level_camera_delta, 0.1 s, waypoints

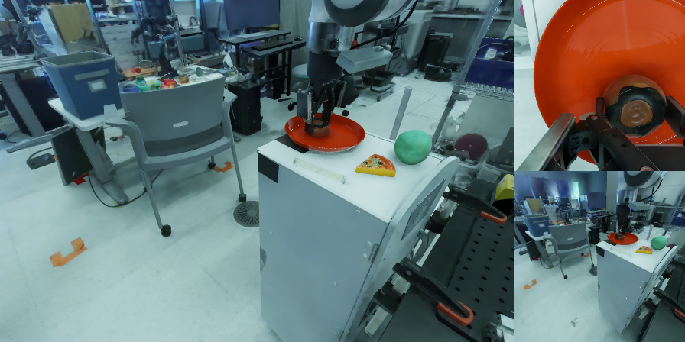R 140 268 553, -1 100 -3, -76 -3 -65, 60. Camera 687, -1 59 81, 100 2 0

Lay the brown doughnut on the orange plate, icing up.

R491499506502499499460
